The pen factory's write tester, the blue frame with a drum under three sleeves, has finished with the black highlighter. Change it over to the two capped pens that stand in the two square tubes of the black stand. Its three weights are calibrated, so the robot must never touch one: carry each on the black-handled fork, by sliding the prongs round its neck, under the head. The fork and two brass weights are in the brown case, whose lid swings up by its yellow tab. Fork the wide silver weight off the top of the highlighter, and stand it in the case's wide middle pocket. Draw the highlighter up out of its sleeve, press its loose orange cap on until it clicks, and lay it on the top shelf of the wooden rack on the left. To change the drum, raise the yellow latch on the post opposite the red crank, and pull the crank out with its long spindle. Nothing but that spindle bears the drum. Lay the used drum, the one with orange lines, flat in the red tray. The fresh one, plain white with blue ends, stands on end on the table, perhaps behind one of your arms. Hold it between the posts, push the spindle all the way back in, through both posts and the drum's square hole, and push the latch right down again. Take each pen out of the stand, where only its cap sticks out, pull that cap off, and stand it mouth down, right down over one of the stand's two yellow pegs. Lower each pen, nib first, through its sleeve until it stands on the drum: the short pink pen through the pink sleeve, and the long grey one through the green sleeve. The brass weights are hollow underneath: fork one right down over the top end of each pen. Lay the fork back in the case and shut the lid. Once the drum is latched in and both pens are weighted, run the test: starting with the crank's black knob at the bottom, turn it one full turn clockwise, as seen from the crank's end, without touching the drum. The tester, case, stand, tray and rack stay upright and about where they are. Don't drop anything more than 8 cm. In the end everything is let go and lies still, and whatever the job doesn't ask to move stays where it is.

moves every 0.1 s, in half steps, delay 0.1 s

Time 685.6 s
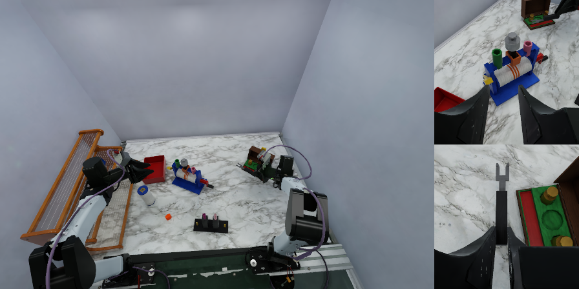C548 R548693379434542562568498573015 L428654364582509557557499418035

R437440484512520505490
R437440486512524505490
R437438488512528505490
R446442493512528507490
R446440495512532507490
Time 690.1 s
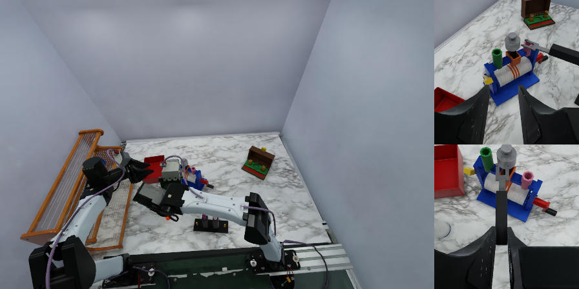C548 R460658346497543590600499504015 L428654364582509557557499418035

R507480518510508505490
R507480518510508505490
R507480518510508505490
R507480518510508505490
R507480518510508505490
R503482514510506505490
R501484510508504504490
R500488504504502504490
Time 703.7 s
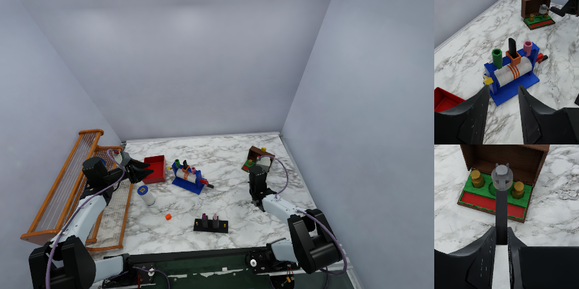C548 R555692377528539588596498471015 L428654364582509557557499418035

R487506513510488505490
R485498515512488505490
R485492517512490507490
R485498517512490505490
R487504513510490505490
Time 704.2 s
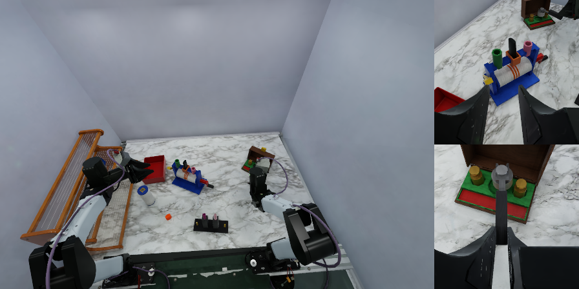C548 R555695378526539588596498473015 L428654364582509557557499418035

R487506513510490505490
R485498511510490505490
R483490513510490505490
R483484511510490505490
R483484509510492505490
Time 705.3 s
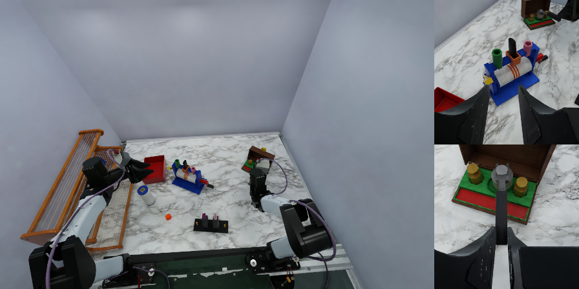C548 R555698379526538589596498473015 L428654364582509557557499418035

R486488507508492504490
R486488507508492504490
R486488507508492504490
R486488507508492504490
R488488507508492504490
R492490506506494504490
R494492504504496502490
R496494502
R496494502
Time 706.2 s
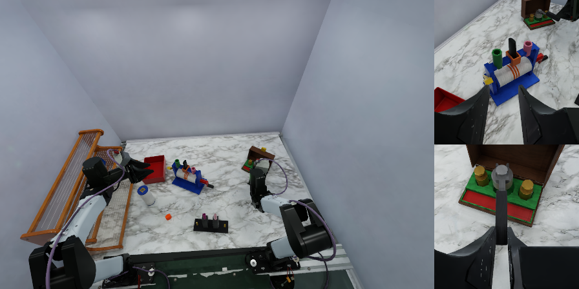C548 R554697379522537590597500476015 L428654364582509557557499418035

R498494502
R498494502
R498496502
R498496502
R498496502
R498496500
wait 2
R502502498 L516504505492494508505
R502508498498500500490 L529506510481486515505
R500512498496500500490 L541508514473478522500
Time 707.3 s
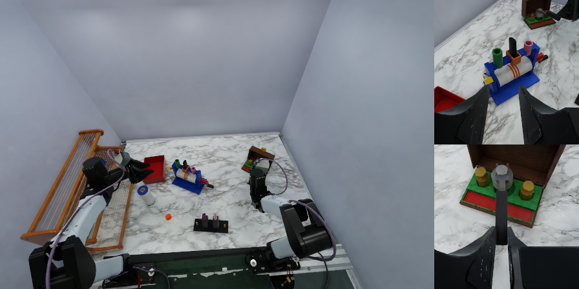C548 R554697379522536591597501476015 L428655364581511557558498419037

R498514498494500498490 L549504517470476528500
R498518498494500498490 L541508514468470532500
R500522498492500498490 L533516516466466532500
R502522500492500498490 L531522516464464534500
R502520502492500498490 L529526518462464534500
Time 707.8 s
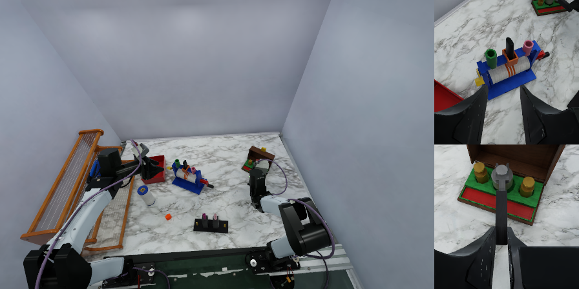C548 R554700379522538590597499476015 L440655366570534563568495427039

R500520502494500498490 L529530520460464534500
R498518504494500498490 L527534520458462532500
R498512504 L525532518458462532500
R500506504 L527526516460462532500
R500500506 L527522514462462532500
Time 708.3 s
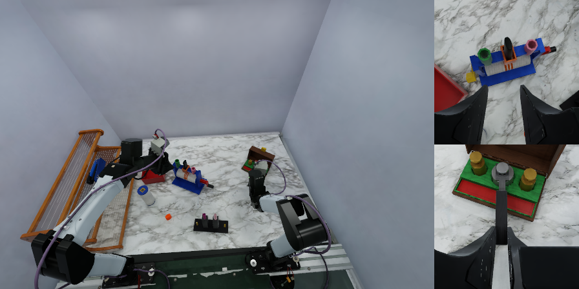C548 R554703379522541588597498476015 L448658370554556562578494438039

R500500504 L527522510462462532500
R500500504 L524524507464464532500
R502500504 L520526505466466530500
R502500504 L512526503470470526500
R500500504 L504526500479478519500
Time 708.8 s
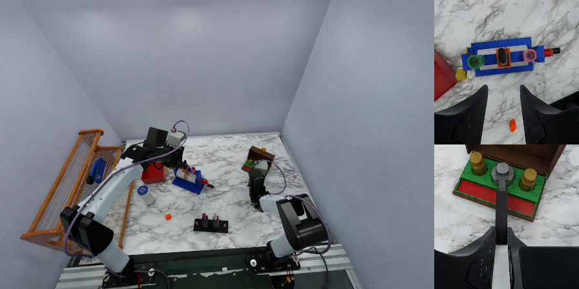C548 R554703379522541588597498476015 L457661374532577556589497454039

R500500504 L498522498487484513500
R500500504 L496518500493490510500
R502500504 L502512506498494506500
R500500504 L509514511500496506500
R500500504 L513516515
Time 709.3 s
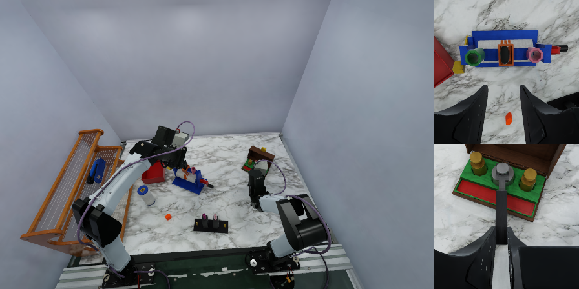C548 R554703379522541588597498476015 L456665374525582552591498459039

R500500504 L511510513
R502500504 L511504511
R500500504 L509496511
R500500504 L510494509
R500500504 L510494509
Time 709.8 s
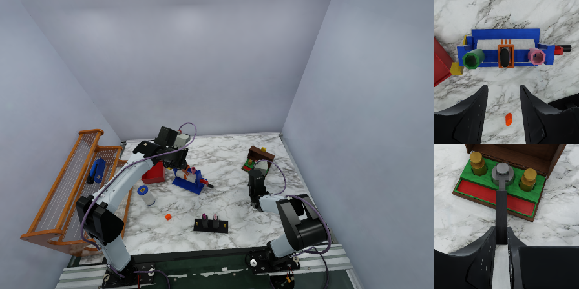C548 R554703379522541588597498476015 L457667374523583551592499460039

R500500504 L510494509
R502500504 L510494509
R500500504 L510494509
R500500504 L510494509
R500500504 L508496508
R502498504 L504496508
R500498504 L502498506
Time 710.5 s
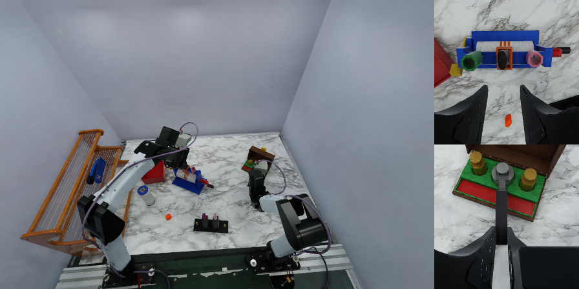C548 R554703379522541588597498476015 L458667374523582552592500460039

R500500504 L500498504
R500498504 L500498504
R500498504 L502498504
R502498504
R500498504
R500498504
R500498504
R500500504
R500498504
R502498504
R502500504
R500498504
R500498504
R500500504
R502502492498504500490 L502508506498498500500
R503504478496506500490 L505518514
R502504468496506500490 L509526521498496500500
R501504456496506500490 L509530523
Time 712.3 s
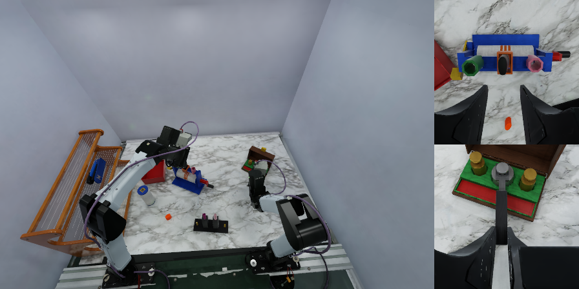C548 R554703379523541588597498476015 L459668376522582553592500461039

R499508446492508500490 L507528522
R501512442490510497490 L507524520
R494500432490506497490 L505524520
R487490423492502498490 L505526520
R478464439496496500490 L501522514
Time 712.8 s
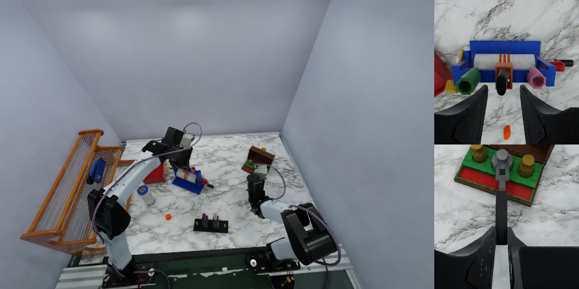C548 R552701371522541588597497477015 L461672380522582552592500461039

R472446462500494502490 L500520506
R469442480500492504490 L496516500
R477458491496496502490 L494512498
R460488498500490504490 L494512498
R448524501504486506490 L492512496
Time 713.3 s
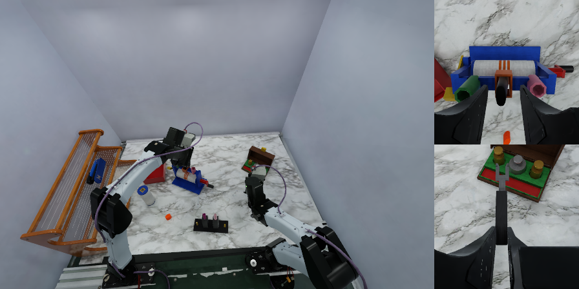C548 R546691366515538591599500484015 L461674382523581553592500461039

R446540499504486506490 L492512496
R456558495500488504490 L492512496
R468554494500492504490 L492512496
R474544498502494504490 L492512496
R480532497502496504490 L492512496
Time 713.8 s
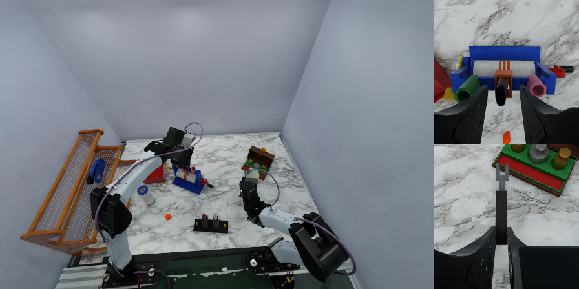C548 R539700365509540591600499491015 L461674382523581553592500461039

R484526499504496506490 L492512496
R488520499504498506490 L494512496
R490524499502498506490 L494512494
R492526498 L496510494
R492518498 L496508496
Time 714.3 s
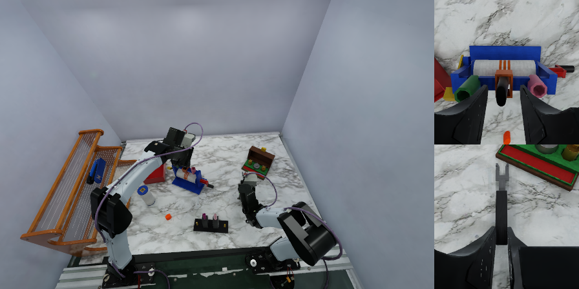C548 R537706365507539592600499493015 L461674382522582553592500461039

R494516498 L496506496
R494518498 L496506496
R496522496 L496506496
R496524494 L498506496
R496516494 L498506496
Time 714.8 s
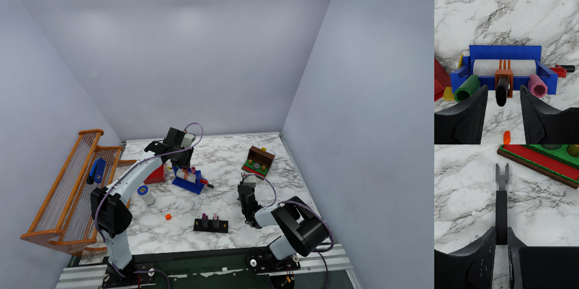C548 R537709365506539592600500493015 L461674382522582553592500461039

R496508496 L498506496
R496506498 L498504498
R496508496 L498504498
R498510494 L498502498
R498510494 L498502498
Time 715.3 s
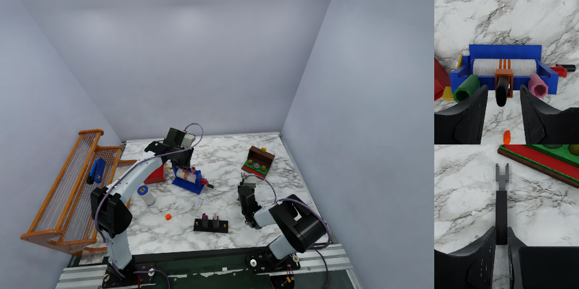C548 R537709366506538592600501493015 L461675382522582553592500462039

R498510494 L498502498
R498510492 L498502498
R498510492
R498510492
R498510492
R498510492
R498510494
R498508496
R498506496
R498506496
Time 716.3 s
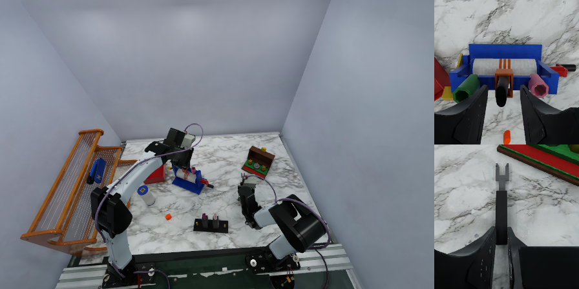C548 R537710365506538592600501493015 L461675382522582552592500462039

R498506496
R498506496
R498506498
R498504498
R498504498
R498504498
R498504498
R498504498
R498504498
R498504498 L500500500500500500460
R498504498 L500500498500500500460
R498504498 L500500500500500500473
R500504498 L500500500500500498488
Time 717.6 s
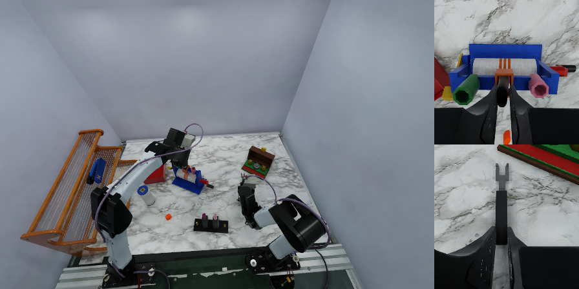C548 R537710365506539592600502493015 L461675382522582552592500462012

L500500500500500500488
L500500498500500500488
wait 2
L496504492496500502490
L493508486494500504490
L489488479490500503490
L487468475488500505490
L485444475488500505490
